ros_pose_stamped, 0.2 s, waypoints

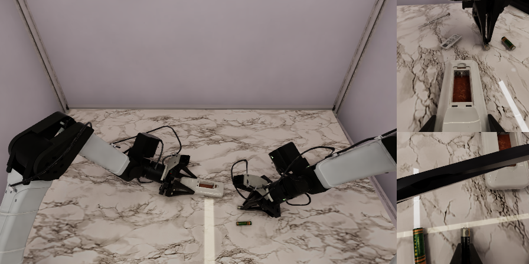R 261 -140 18, 9 66 -75, 99 -14 -1, 9. L 335 20 19, -11 -92 -36, -99 12 0, 51. Camera -170 -6 676, 75 1 -66, 1 -100 0
right_pose: {position: {x: 0.2613, y: -0.1397, z: 0.0184}, orientation: {x: -0.706, y: -0.611, z: -0.266, w: 0.237}}
right_gripper: {position: 0.0086}
left_pose: {position: {x: 0.3349, y: 0.0205, z: 0.0187}, orientation: {x: 0.545, y: -0.620, z: 0.375, w: 0.422}}
left_gripper: {position: 0.0511}

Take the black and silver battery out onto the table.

right_pose: {position: {x: 0.2610, y: -0.1397, z: 0.0181}, orientation: {x: -0.706, y: -0.612, z: -0.266, w: 0.237}}
right_gripper: {position: 0.0243}
left_pose: {position: {x: 0.3331, y: 0.0224, z: 0.0089}, orientation: {x: 0.547, y: -0.620, z: 0.366, w: 0.427}}
left_gripper: {position: 0.0760}
